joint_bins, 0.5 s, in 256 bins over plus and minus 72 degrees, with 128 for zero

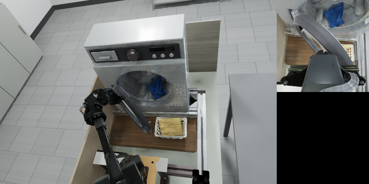R joints 33 -38 35 -26 68 30, 205 55 327, 56 -13 -82, 6 -98 19, 0. Camera -199 -253 927, 57 30 -77, 19 -95 -24

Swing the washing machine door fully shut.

87 143 119 149 109 86 0
